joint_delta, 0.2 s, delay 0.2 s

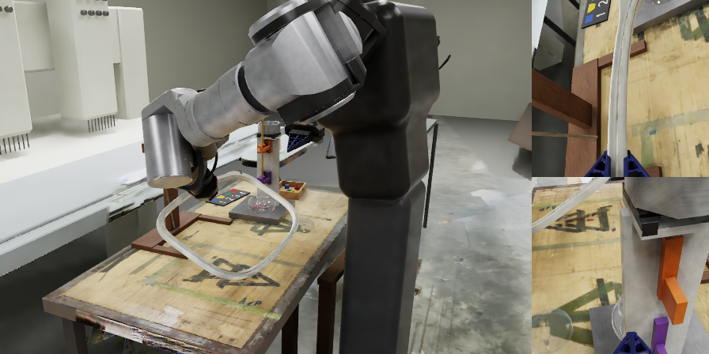R joints -34 -87 62 -101 12 -55 -33, 272 -159 171, 1 95 -31, 100 -1 1, 0. L joints 50 78 24 -119 -32 -46 47, 252 276 184, 39 -77 -50, -86 -10 -50, 9. Camera -344 993 497, 49 -82 -30, -86 -52 0

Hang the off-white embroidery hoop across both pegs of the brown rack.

L531436546436476526539491
